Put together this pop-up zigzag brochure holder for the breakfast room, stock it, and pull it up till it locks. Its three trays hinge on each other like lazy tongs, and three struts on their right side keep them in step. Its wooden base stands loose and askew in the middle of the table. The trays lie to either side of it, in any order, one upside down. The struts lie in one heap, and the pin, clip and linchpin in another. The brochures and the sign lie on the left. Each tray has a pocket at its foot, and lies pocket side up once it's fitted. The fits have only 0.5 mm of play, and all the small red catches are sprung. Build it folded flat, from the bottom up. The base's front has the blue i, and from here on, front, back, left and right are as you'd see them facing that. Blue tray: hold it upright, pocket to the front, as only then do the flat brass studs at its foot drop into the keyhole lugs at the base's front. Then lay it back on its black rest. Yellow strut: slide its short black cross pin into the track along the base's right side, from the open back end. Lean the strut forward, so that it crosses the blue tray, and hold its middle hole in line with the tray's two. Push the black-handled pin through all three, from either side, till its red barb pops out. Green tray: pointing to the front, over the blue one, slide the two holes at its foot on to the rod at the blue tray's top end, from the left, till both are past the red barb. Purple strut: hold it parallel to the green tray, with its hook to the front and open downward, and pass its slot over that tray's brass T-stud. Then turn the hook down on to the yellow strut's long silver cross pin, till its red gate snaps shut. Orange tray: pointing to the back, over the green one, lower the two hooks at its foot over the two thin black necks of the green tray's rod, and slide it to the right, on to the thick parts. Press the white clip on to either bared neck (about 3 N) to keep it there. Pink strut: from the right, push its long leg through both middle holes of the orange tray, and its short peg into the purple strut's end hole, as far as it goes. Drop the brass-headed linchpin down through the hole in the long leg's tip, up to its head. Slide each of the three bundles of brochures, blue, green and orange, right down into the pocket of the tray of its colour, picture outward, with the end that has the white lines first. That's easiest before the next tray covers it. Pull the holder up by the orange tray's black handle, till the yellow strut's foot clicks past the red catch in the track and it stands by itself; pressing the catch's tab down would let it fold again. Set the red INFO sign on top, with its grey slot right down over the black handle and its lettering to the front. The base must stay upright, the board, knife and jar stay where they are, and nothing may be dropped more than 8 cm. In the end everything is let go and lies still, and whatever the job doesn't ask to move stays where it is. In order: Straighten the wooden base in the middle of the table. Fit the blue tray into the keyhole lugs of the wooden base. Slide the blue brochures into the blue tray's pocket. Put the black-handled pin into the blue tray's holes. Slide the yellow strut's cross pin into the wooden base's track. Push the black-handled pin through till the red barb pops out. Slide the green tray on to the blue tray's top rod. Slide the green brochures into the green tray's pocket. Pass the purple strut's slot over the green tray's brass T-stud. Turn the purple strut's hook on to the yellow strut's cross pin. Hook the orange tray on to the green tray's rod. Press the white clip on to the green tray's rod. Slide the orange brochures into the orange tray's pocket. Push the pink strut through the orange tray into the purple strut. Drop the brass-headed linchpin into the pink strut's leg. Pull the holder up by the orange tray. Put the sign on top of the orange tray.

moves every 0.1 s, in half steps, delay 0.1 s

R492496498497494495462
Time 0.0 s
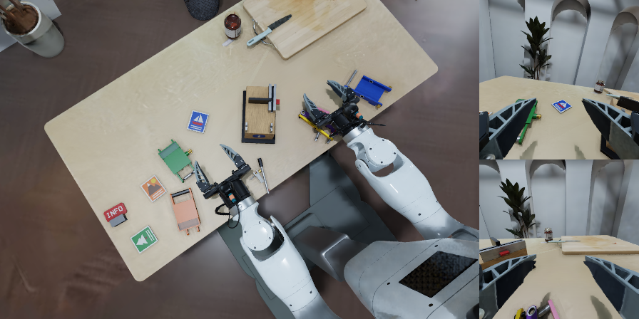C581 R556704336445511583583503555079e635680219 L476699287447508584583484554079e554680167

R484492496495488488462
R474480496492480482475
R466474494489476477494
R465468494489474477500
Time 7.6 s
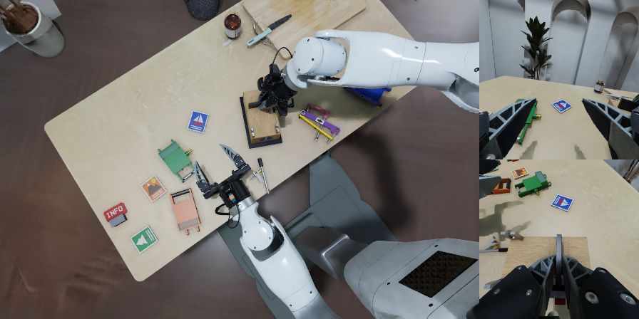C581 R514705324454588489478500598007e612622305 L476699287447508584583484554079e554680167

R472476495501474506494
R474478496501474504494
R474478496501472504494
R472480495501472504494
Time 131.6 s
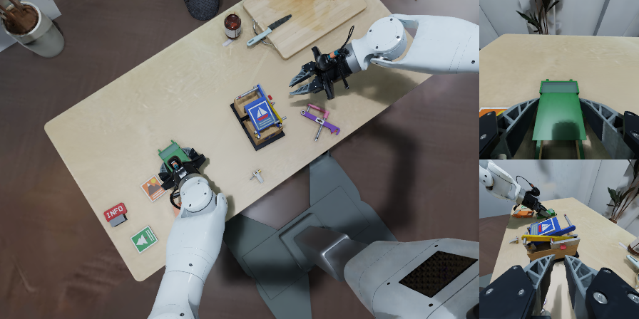C581 R536694331422559480475501597014e641615305 L446722289454566560579500561066e471630189

L554416534488508491490
L576416551486510488490
L583424555486510490490
L580442552490510491490
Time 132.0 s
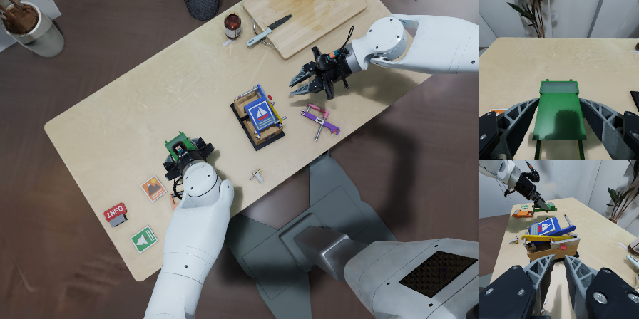C581 R536694331422559480475501597014e641615305 L459706295462576553582501558066e470623191

L567454545492510492490
L559462537489508493490
L539472526495504497490
L539472528495504497490
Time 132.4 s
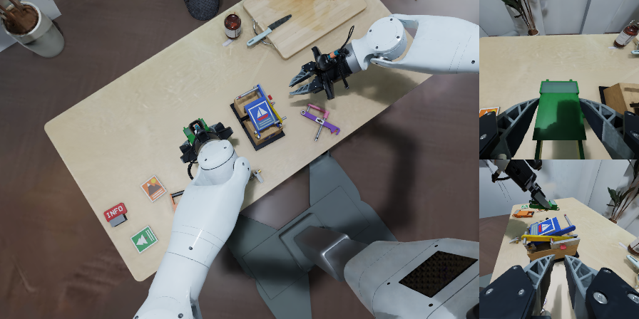C581 R536694331422559480475501597014e641615305 L470700301468581550584500554066e470621198

L549474526491506494490
L559462539491508494490
L535474525495504497490
L529478524497504497490e508504527
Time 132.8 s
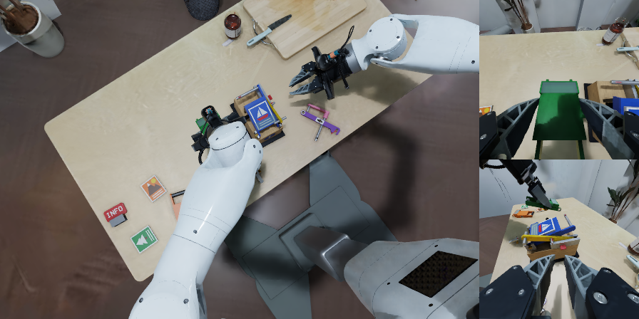C581 R536694331422559480475501597014e641615305 L481694306474585545587500550066e472619205

L529484517495502497490e510504527
L534486521495502497490
L527488517495504497490
L517488514
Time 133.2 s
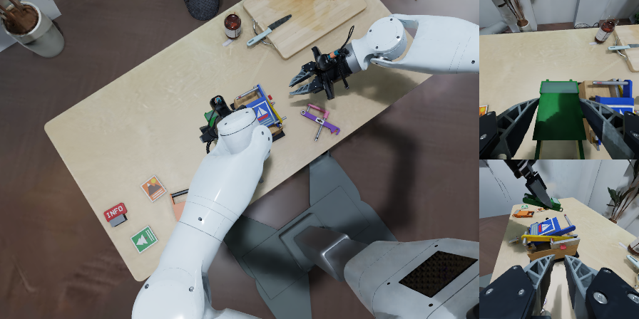C581 R536694331422559480475501597014e641615305 L487692309477588542588500548066e474619210

L512492511
L512498509
L514500510
L515500508498500500490
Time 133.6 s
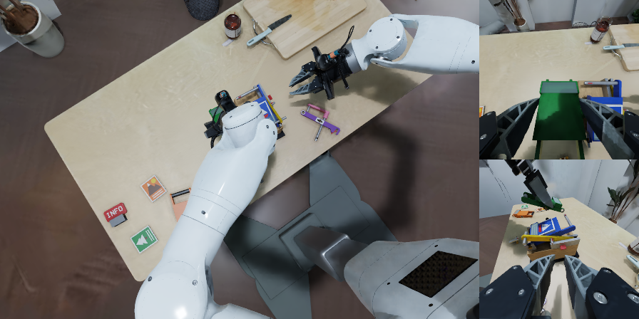C581 R536694331422559480475501597014e641615305 L489691311477588542588500548066e475619212

L515502508
L513500507
L505500503
L501500502
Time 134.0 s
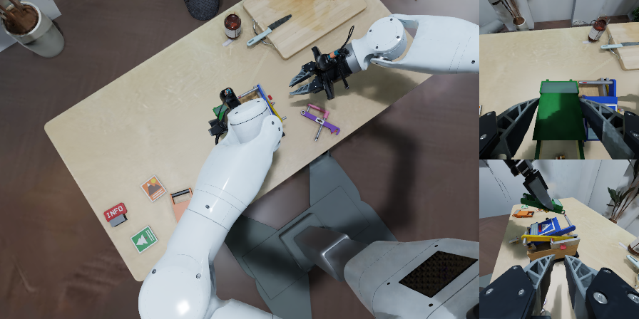C581 R536694331422559480475501597014e641615305 L491691312478588541588500548066e475619214

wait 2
L503500505
L505500505
L507500506
L507500506
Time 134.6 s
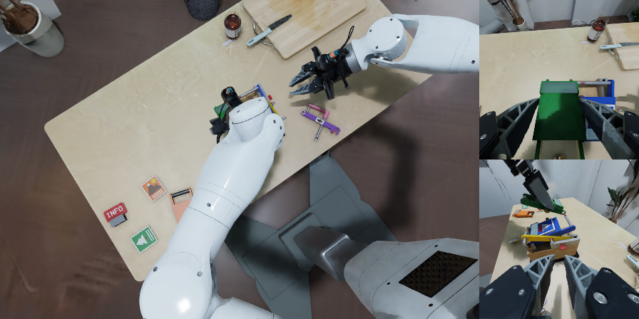C581 R536694331422559480475501597014e641615305 L492691313478588541588500548066e476619215

L509500506
L509500506
L509500506
L509500504
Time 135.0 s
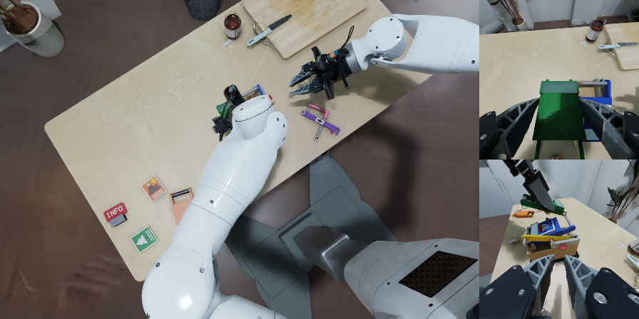C581 R536694331422559480475501597014e641615305 L494691314478588541588500548066e477619217

L509500504
L509500506
L509500506
L509500506
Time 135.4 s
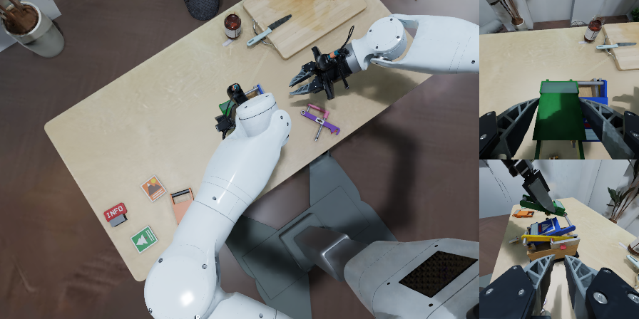C581 R536694331422559480475501597014e641615305 L496691314478588541588500548066e477619218

L505500503
hold
hold
hold
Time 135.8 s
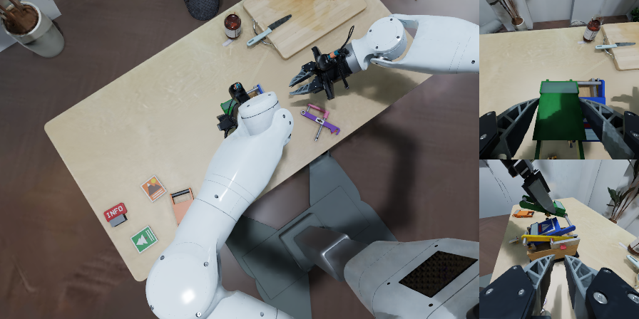C581 R536694331422559480475501597014e641615305 L496691315478588541588500548066e478619219

L505500503498500500507
L511500507
L513500507
L513500507
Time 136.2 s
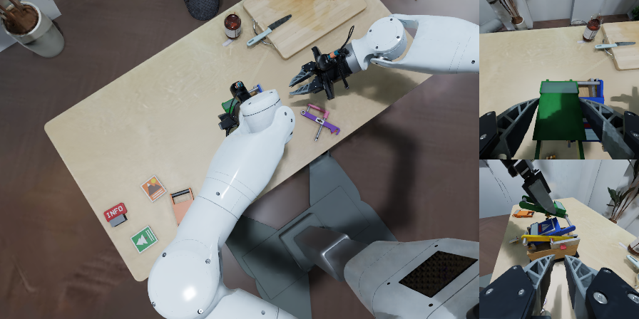C581 R536694331422559480475501597014e641615305 L498692316478589540588500548066e478619220

L513500507
L511500507
L511500507
L511500507
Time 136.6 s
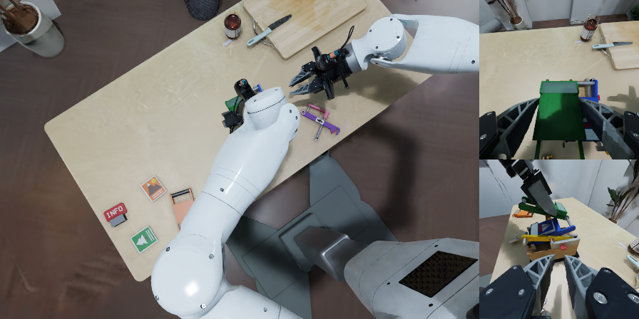C581 R536694331422559480475501597014e641615305 L500692317478589540588500548066e480620222

L511500507
L511500507
L513500507
L511500507
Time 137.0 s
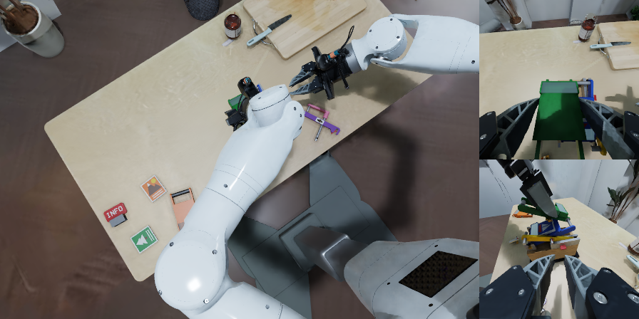C581 R536694331422559480475501597014e641615305 L502691318478589540588500548066e481620224

L511500507
L511500507
L511500507
L509500506
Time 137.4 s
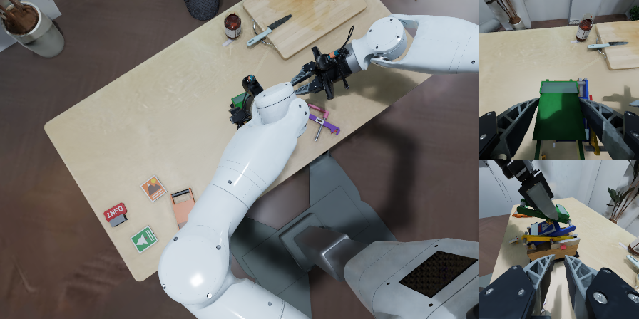C581 R536694331422559480475501597014e641615305 L504692319478589540588500548066e482620225

L509500506
L509500506
L509500506
L511500507
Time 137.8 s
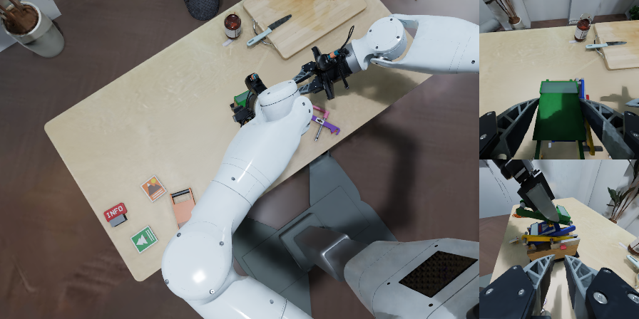C581 R536694331422559480475501597014e641615305 L506692320478589540588500548066e483620227

L513500507
L513500507
L513500507
L514500510
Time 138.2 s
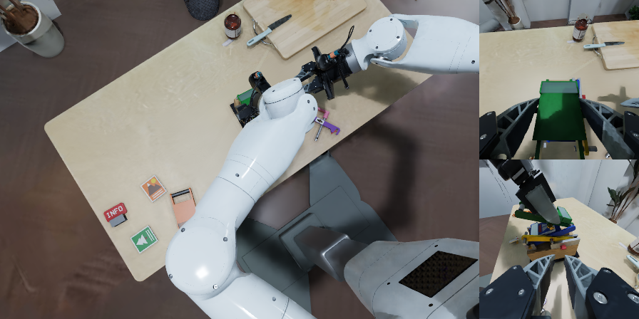C581 R536694331422559480475501597014e641615305 L509692321478589540588500548066e484620228

L514500510
L500500500
L500500500
hold
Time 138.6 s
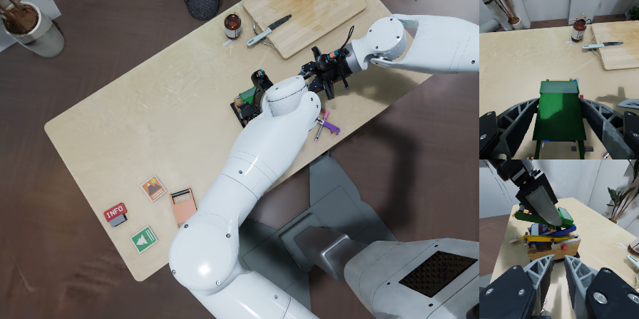C581 R536694331422559480475501597014e641615305 L509692322478589540588500548066e485621229

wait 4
L501502502
L503502503
L504500501
L504500501
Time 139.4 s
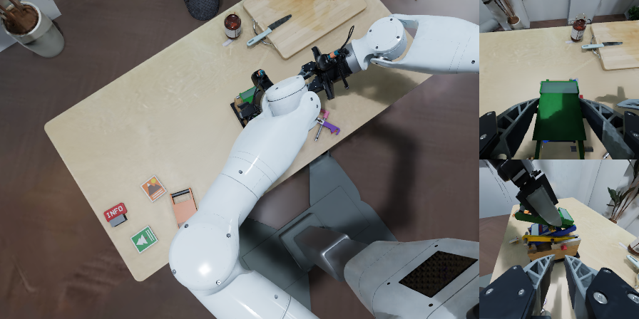C581 R536694331422559480475501597014e641615305 L510692323478589541588500548066e485621230

L503502503
L505500503
L505500503
L500500500
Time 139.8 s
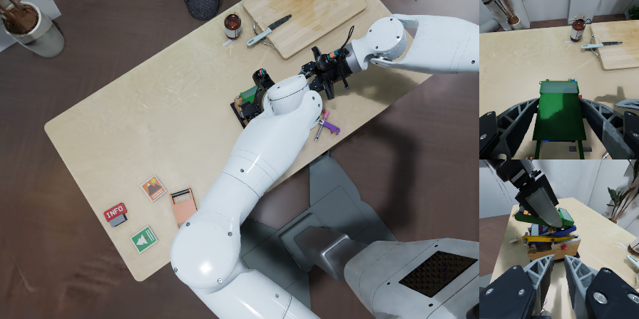C581 R536694331422559480475501597014e641615305 L510692323477589540588501548066e485621230

hold
hold
hold
hold
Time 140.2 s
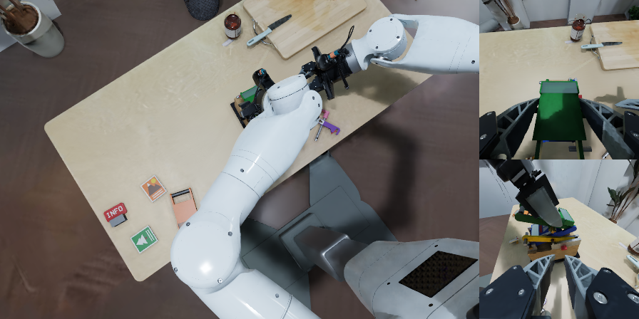C581 R536694331422559480475501597014e641615305 L510692323478589540588500548066e485621230

L500502500507500504500
L500504498513500507500
L502504499509500506500
hold
hold
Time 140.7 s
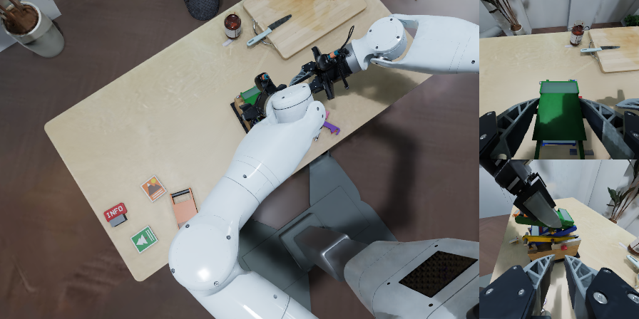C581 R536694331422559480475501597014e641615305 L510692323475585545588501548066e485622229

hold
hold
L500502498500500500514
L500502498500500500512
L500502500500500500508
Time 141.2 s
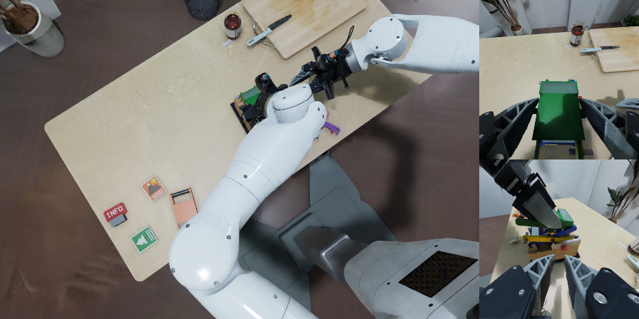C581 R536694331422559480475501597014e641615305 L511692323475585546588501548076e485622229

hold
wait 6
L505478487
L510456474498502500500
L499448471495516505500
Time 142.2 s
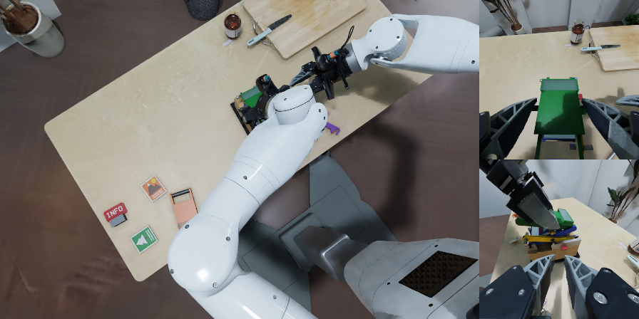C581 R536694331422559480475501597014e641615305 L512689320475586544588501548077e483620227

L482456471493530511500
L468468470491534512500
L465476467490534514500
L462478468490534514500
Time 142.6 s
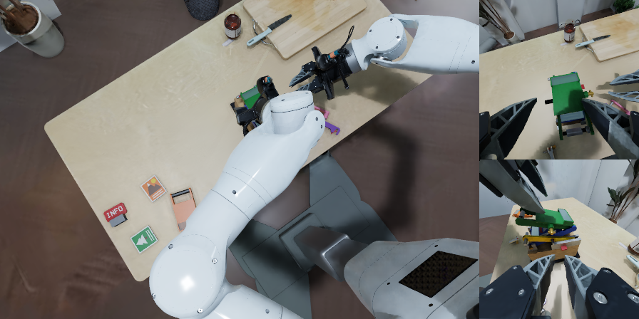C581 R536694331422559480475501597014e641615305 L508683315478587544595510528077e479615222

L464482469491534512500
L462482470491534512500
L462482468490534514500e483464461
L460482468491534512500e485458459
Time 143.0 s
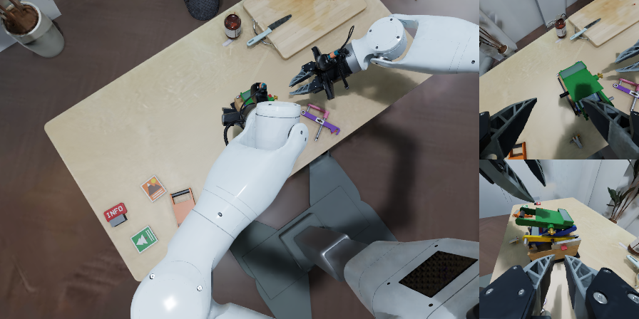C581 R536694331422559480475501597014e641615305 L501680308482588543598521499077e474610212

L458482469490534514500
L456482469490532514500
L462484468491534512500
L462486468493534511500e495444460
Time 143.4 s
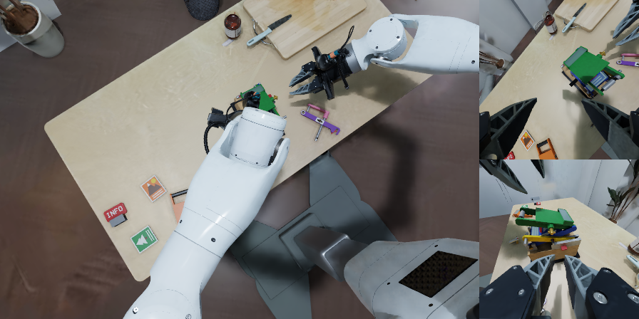C581 R536694331422559480475501597014e641615305 L494678302484590542593528475077e472605206

L456482469493534513500
L456482469493534513500
L458482469493534513500
L458484467493534513500e512438468
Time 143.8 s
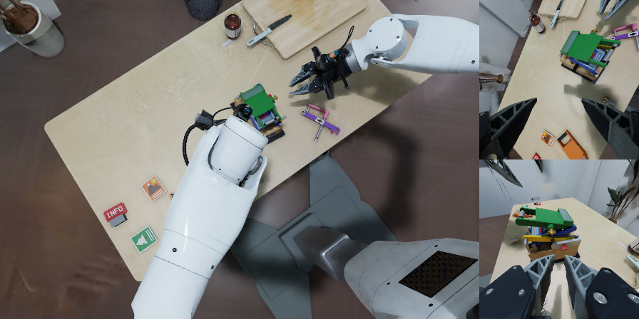C581 R536694331422559480475501597014e641615305 L486675296488591540579533448077e472594197

L458484469495536511500e513440470
L454482468495536513500
L456482469495534513500
L458484471495534511500
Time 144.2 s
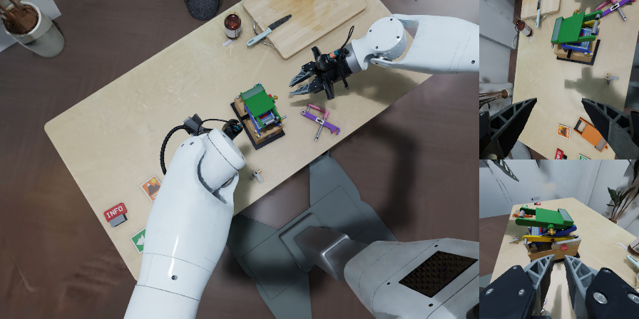C581 R536694331422559480475501597014e641615305 L478673289492592539558536427077e474586191

L458484471495534511500
L456484471495534511500
L458486471496534509500
L458486471498534510500
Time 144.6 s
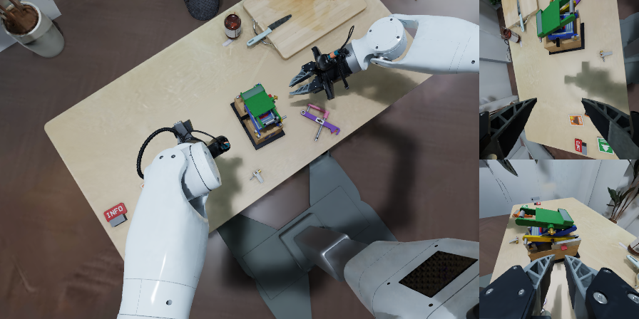C581 R536694331422559480475501597014e641615305 L471671283495593537534536413077e474583185

L458488471498534510500
L459488472498534510500
L459490472498534510500
L460490470498536510500
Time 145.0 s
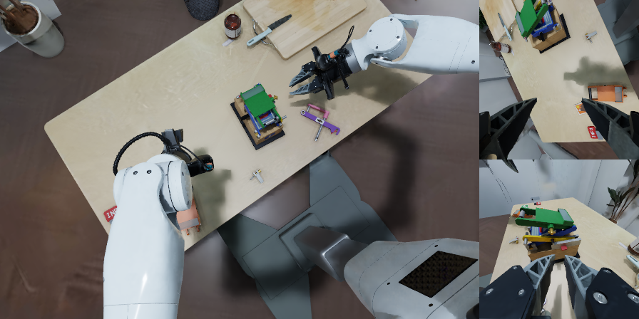C581 R536694331422559480475501597014e641615305 L464669278498593536510536407077e474584180

L458490469498536508500
L460492470500534508500e494522472
L460494470500534508500e494524472
L464494471500536508500
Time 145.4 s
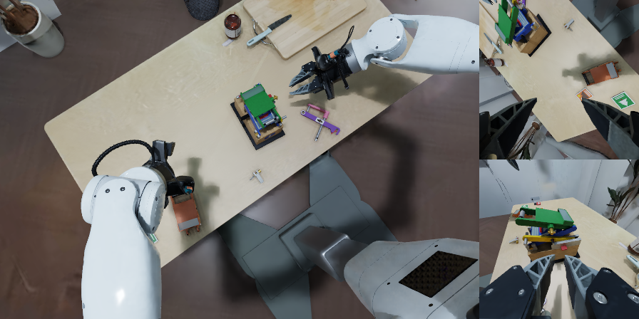C581 R536694331422559480475501597014e641615305 L456668271501594534482533408077e474586175

L461494472500534508500
L463496473501534506500
L462498468501536506500
L463502466500536508500
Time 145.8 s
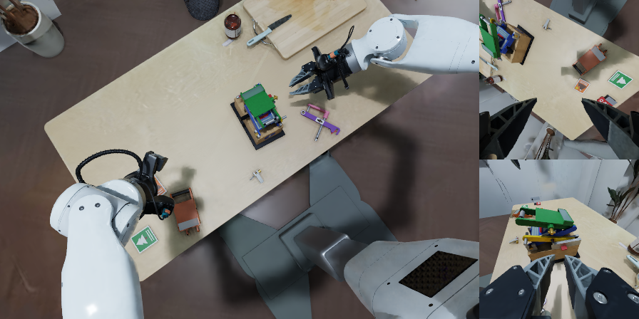C581 R536694331422559480475501597014e641615305 L448668264505595532452530418077e473590171

L464502469502534507500
L468502472503536505500
L466504469502536507500
L467508467502534507500
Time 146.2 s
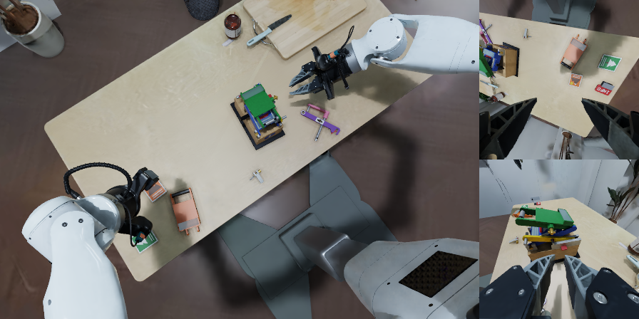C581 R536694331422559480475501597014e641615305 L442669259509594532431529434077e473590170

L460506453500540510500e521430532
L457510447498542510500e508470516
L459514447498544508500e502492509
L466518453501544506500
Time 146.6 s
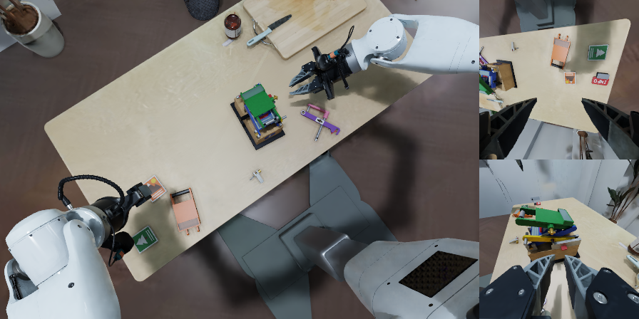C581 R536694331422559480475501597014e641615305 L435671251511595529414524456077e475584174

L471522458502540507500
L476524463503536505500e501492523
L478528464503536505500e500492527
L476530461500538508500
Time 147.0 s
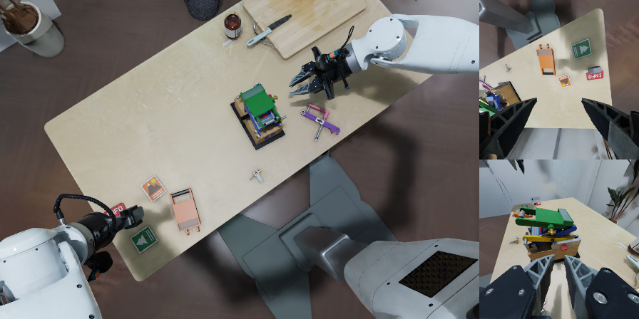C581 R536694331422559480475501597014e641615305 L431675245515595529404521480077e474584176

L480534462501536506500
L486534466503536505500
L488536466503536505500
L488538466503536503500
